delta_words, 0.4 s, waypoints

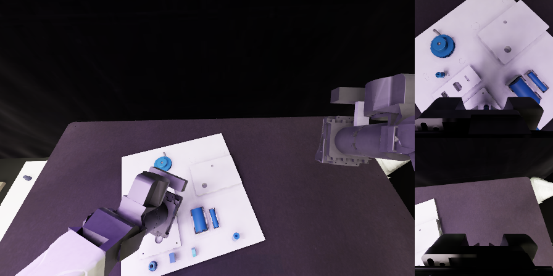R 280 396 216, 7 82 57, 99 -1 -11, 21. L -133 536 98, 16 90 41, 92 2 -40, 27. Camera 565, -2 81 58, 100 3 0

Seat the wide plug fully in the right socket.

R right 0 tipaway 0 close 1 L right 2 up 27 near 1 tipaway 2 tipright 2 open 1
